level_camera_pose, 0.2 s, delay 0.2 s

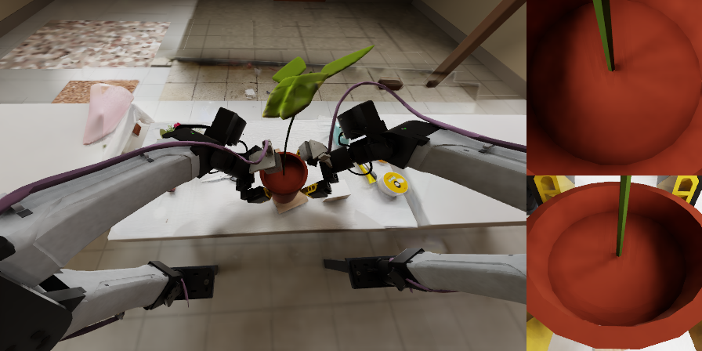R 121 395 205, -76 65 -6, -7 0 100, 94. L 22 415 197, 72 70 1, 5 -4 -100, 94. Camera 971, 3 89 45, 100 -3 0
R530599301424565494493500600094 L506604299572570501505496400094

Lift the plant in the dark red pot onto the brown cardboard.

R524597305418554481484511598094 L514596306581558493495494400094
